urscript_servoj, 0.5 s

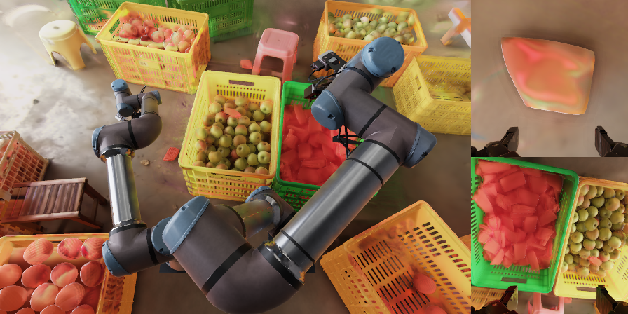R joints 44 -127 111 -94 -69 -42, 374 -260 712, 48 2 -88, 0 100 2, 88. L joints 108 -4 32 -117 -90 -93, 784 600 48, 0 0 -100, -93 -37 0, 87. Camera -187 24 1305, 51 -1 -86, 0 -100 2
servoj([0.7657, -2.2085, 1.9316, -1.6338, -1.2073, -0.7301]) # right
rq_move(0) # right
servoj([1.8875, -0.0764, 0.5585, -2.0482, -1.5755, -1.6232]) # left
rq_move(1) # left

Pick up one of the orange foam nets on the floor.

servoj([1.8779, -0.0411, 0.5227, -2.0467, -1.5749, -1.6160]) # left
